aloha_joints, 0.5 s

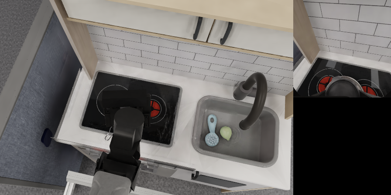R joints -1 84 30 27 -15 -6, 376 30 142, 86 24 -44, 25 -97 -2, 59. Camera 156 -70 816, 35 8 -93, 21 -98 0
[-0.026, 1.458, 0.515, 0.464, -0.262, -0.109, 0.80]

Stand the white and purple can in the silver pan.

[-0.040, 1.565, 0.453, 0.707, -0.296, -0.119, 0.62]
